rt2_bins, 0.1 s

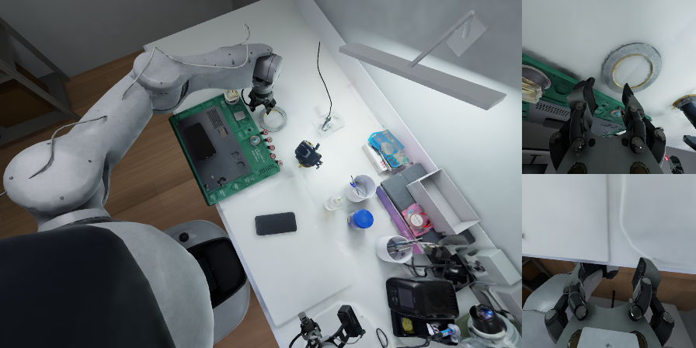R 270 -258 101, 0 14 -99, 0 -99 -14, 90. L 487 464 50, 0 0 -100, 64 -77 0, 44. Camera 251 9 911, 13 25 -96, 89 -45 0

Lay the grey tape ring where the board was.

0 128 128 128 128 128 128 65 128 128 128 128 128 128 162
